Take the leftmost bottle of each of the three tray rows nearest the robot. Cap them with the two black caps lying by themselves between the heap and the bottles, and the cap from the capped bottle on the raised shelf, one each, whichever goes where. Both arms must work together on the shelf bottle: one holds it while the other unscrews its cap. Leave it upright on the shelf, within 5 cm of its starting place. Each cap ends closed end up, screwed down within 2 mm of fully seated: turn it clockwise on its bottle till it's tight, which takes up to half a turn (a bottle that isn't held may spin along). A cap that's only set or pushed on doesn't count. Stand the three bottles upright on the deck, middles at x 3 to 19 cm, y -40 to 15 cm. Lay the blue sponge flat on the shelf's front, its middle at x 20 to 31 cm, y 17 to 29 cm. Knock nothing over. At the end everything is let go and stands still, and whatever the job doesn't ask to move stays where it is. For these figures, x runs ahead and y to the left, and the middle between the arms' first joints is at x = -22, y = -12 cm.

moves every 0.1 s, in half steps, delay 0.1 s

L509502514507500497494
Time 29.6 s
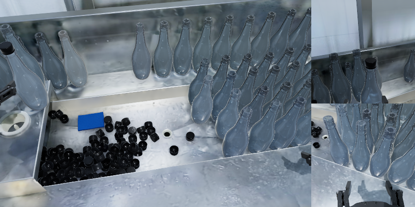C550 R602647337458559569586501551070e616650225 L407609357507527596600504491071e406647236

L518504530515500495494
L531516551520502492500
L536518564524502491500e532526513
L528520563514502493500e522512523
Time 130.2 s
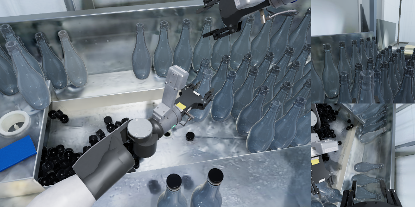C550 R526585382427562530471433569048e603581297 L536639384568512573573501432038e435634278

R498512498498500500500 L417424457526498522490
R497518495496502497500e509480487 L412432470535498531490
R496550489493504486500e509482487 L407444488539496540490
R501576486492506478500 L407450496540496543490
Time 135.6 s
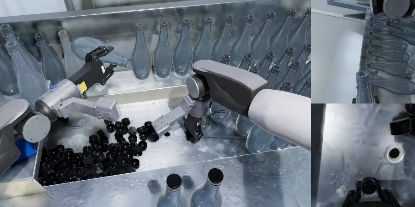C550 R530689371499600501458499591029e575593309 L472611386554502584515598488037e398609259

R500498500500500500494
R500498500500500500494
R500486500500500500494
R500474500500500500504
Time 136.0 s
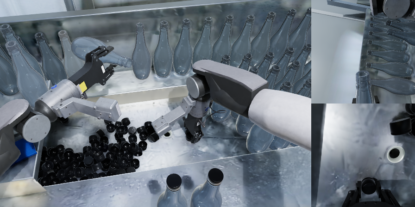C550 R530689370500600501458499591029e575592309 L472611386554502584515598488037e398609259

R496444501504500503500
R492420498505502507500 L500500500502500502490
R481394492515502519500
R472382486523502529500 L500500500502500502490
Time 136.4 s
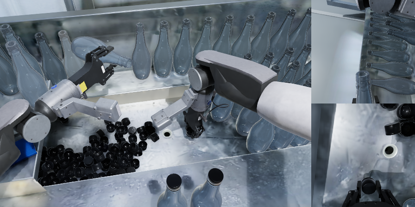C550 R529677369496600504459495591029e580586307 L472611386554502584514598488037e398609259

R464372477527502538500 L506504501
R458368473530502543500 L510508502503500505490
R460368474532502545500 L526518503
R460368476532502545500 L538528503
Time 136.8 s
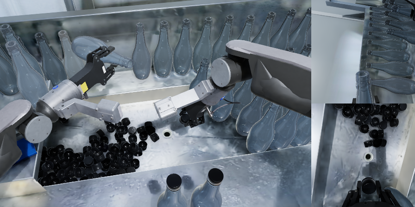C550 R521653365470592523466466588029e600578298 L473612386554502584513599490037e399610260

R465368483530502545500e582530447 L544534503499502504490
R467366489532502545500e568540454 L542532504
R470374498532502545500 L530522504
R471382500530502543500 L520516502502500502490
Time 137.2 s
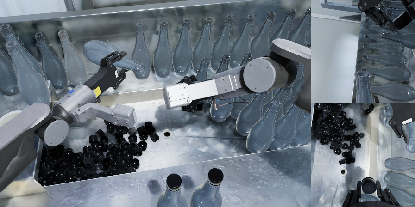C550 R513626363443570544483438577029e615583288 L480617387554502584511599490037e402611263

R465416511530502543500 L508510500
R460452518530502545500e516548493 L504506499
R458502524525502540500e505556507 L502504498
R458530528522500535500 L502504498
